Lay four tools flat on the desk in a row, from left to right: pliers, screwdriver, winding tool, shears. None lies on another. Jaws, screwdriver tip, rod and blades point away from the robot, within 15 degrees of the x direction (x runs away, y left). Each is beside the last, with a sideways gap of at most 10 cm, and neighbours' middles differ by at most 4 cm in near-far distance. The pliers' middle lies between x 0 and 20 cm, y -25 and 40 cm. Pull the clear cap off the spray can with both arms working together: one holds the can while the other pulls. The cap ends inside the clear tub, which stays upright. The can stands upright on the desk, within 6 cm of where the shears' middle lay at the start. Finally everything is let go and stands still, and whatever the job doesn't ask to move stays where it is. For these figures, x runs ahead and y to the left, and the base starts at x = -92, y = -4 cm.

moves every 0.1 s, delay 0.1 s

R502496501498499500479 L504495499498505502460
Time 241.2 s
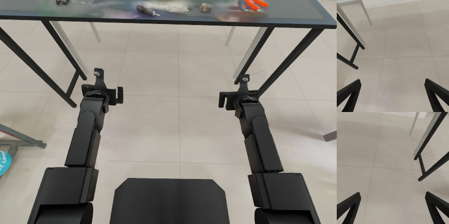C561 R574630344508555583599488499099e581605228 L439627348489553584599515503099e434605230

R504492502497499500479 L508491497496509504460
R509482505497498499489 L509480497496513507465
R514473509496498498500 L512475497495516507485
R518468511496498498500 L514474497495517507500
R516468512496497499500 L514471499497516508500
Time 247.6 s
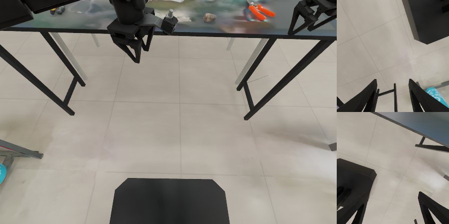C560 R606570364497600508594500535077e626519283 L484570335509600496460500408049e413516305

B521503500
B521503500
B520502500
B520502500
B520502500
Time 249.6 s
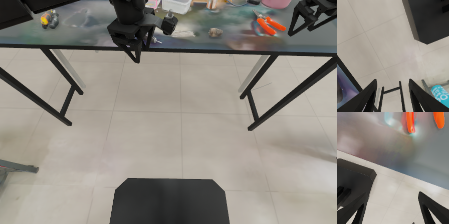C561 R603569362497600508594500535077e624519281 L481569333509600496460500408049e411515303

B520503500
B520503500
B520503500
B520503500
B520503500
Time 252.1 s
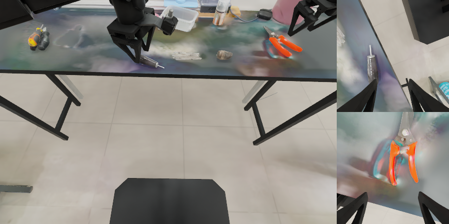C561 R606572362497600508594500534077e626521281 L484572334509600496459500409049e413518305

B520503500
B520503500
B521503500
B521503500
B521503500
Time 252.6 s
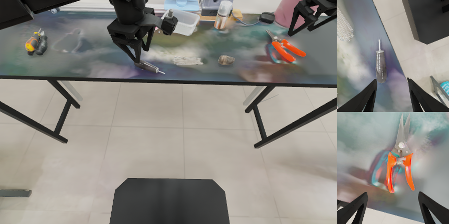C561 R602571364497600508594500535077e623521284 L481572335509600496461500408049e410518305

B521503500
B520503500
B515502500
B510502500
B506502500
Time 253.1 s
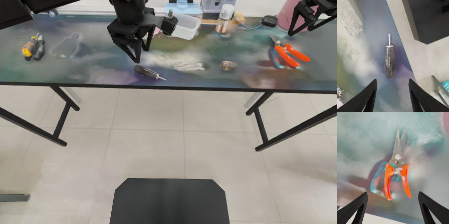C561 R602568365497600508594500534077e622518284 L480569337509600496459500409049e409515308

hold
hold
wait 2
L500503500499500499500
L501506500499500498500
L500509501499499497500e500494500
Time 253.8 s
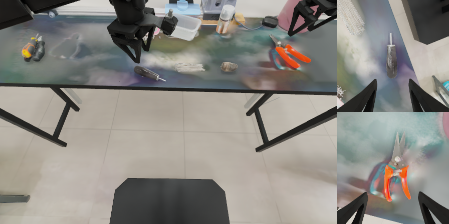C561 R602568365497600508594500534077e622518284 L480569337509599496459500409049e409515308

L500510500498499497500e500491500
L493507501
L495502504500499499500
L496504503500499497500e498491498
L496507503499498497500e498492498
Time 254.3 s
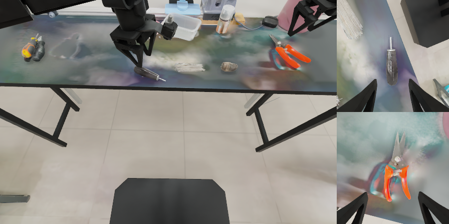C561 R602568365497600508594500534077e622518284 L482573336515599493458500409049e410513308

L491506503499498500500
L493504504
L494506502499498498500
L494507502499498497500
L493510501498497498500e494506497
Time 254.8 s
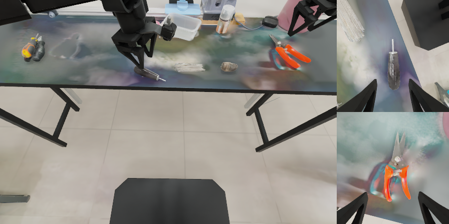C561 R602568365497600508594500534077e622518284 L482574337518598493458501409049e410512308

L493511501498497498500e494507497
L493510502499498498500
L493510500498498498500
L493510500498498499500
L493508501
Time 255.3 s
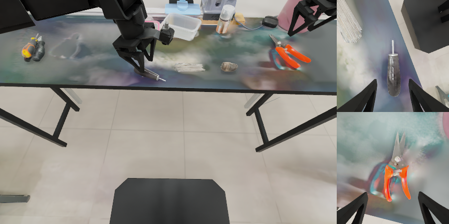C561 R602568365497600508594500534077e622518284 L482578337520597491458500409049e409515308

L494509501499497498500
L495511500498498498500
L493511501499498498500
L494509502499497499500
L495508500499497499500
